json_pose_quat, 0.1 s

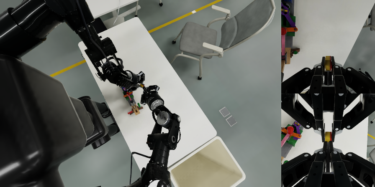R 384 6 224, 3 76 -65, 87 30 39, 7. L 378 38 212, 43 -14 -89, 88 28 39, 16. Camera 280 -142 846, 11 21 -97, 89 -46 0
{"right": {"position": [0.384, 0.006, 0.224], "rotation": [0.197, -0.466, -0.781, -0.366], "gripper": 0.007}, "left": {"position": [0.378, 0.038, 0.212], "rotation": [0.220, 0.596, 0.768, 0.080], "gripper": 0.016}}

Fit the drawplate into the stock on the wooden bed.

{"right": {"rotation": [0.197, -0.467, -0.781, -0.366], "gripper": 0.000}, "left": {"position": [0.379, 0.038, 0.212], "gripper": 0.000}}
